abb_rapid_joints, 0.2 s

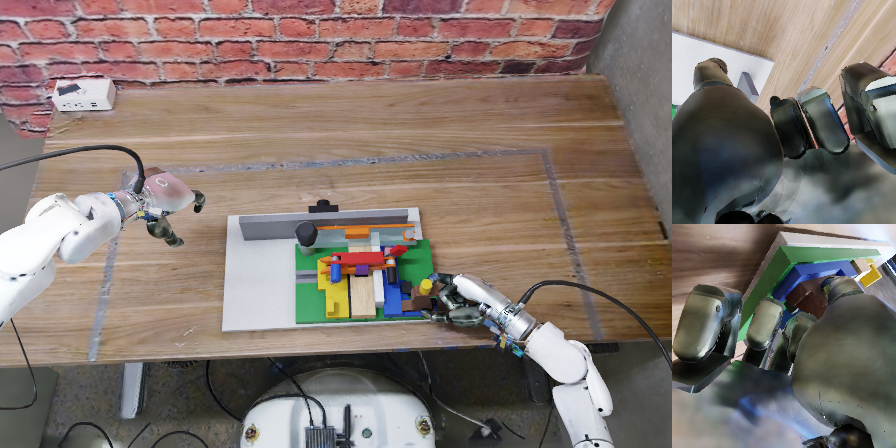R joints -78 -25 10 -91 -7 37 32, 393 -175 60, -1 97 -26, -100 -1 0, 19, tips 43 -146 237, 43 -175 238, 32 -140 150, 53 -143 142, 67 -149 120. L joints 41 87 21 -116 16 -11 -31, 520 286 201, 1 -3 -100, 93 -35 2, 63, tips -13 131 242, -13 206 239, 4 149 142, 22 154 132, 41 162 118. Camera 0 22 1123, 48 -2 -88, -5 -100 0
T_ROB_R: MoveAbsJ [-78.2,-25.5,10.4,-91.1,-7.0,36.8,32.4], vmax, fine, tool0;
T_ROB_R: g_MoveTo 19.3;
T_ROB_R: Set_thumb [42.6,-145.9,237.3];
T_ROB_R: Set_index [43.4,-175.3,238.3];
T_ROB_R: Set_middle [31.6,-140.3,150.0];
T_ROB_R: Set_ring [53.2,-143.4,142.3];
T_ROB_R: Set_little [67.0,-149.2,119.7];
T_ROB_L: MoveAbsJ [41.3,86.7,21.0,-115.5,16.2,-10.6,-30.6], vmax, fine, tool0;
T_ROB_L: g_MoveTo 62.8;
T_ROB_L: Set_thumb [-13.4,130.9,241.7];
T_ROB_L: Set_index [-12.6,205.8,239.2];
T_ROB_L: Set_middle [4.1,149.1,142.0];
T_ROB_L: Set_ring [22.1,153.6,132.4];
T_ROB_L: Set_little [40.8,162.1,118.0];

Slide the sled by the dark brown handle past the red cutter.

T_ROB_R: MoveAbsJ [-77.5,-24.9,9.6,-91.2,-7.7,36.1,32.1], vmax, fine, tool0;
T_ROB_R: g_MoveTo 0.0;
T_ROB_R: Set_index [43.4,-175.2,238.3];
T_ROB_L: g_MoveTo 65.8;
T_ROB_L: Set_thumb [-13.4,131.1,241.7];
T_ROB_L: Set_index [-12.4,205.4,239.2];
T_ROB_L: Set_ring [22.1,153.5,132.5];
